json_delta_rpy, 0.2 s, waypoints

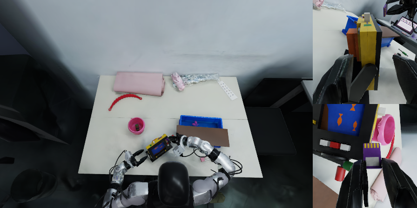R 282 -14 191, 26 74 -62, 32 54 78, 21. L 203 144 128, 60 -80 -1, -72 -55 42, 49. Camera 15 51 1146, 47 3 -88, 4 -100 -1

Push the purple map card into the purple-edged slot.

{"right": {"position": {"x": 9.5, "y": 13.6, "z": 19.8}, "rotation": {"roll": -6.2, "pitch": -8.1, "yaw": 8.9}, "grip": 0.00}, "left": {"position": {"x": -0.1, "y": 0.0, "z": 0.1}, "rotation": {"roll": 0.0, "pitch": 0.1, "yaw": 0.0}}}
